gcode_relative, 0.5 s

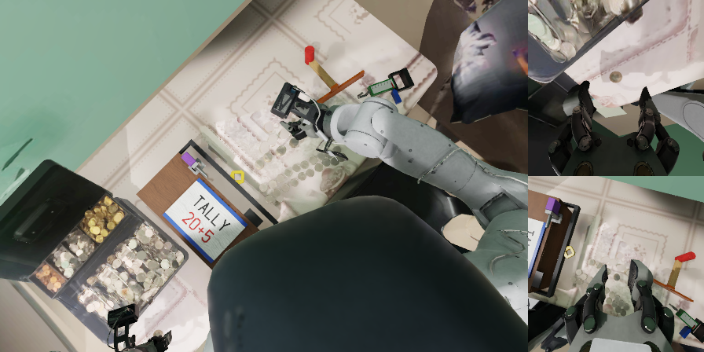R 440 -124 191, 50 50 -71, 71 -71 0, 36. L 24 377 54, 7 -1 -100, 0 -100 1, 80. Camera 190 20 1054, 15 -5 -99, -32 -95 0

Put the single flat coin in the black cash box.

T1 G91 G1 X0.0 Y0.0 Z0.0 A0.0 B0.0 C0.0 S36.2
T2 G91 G1 X-0.3 Y1.2 Z-12.1 A0.0 B0.0 C0.0 S79.9
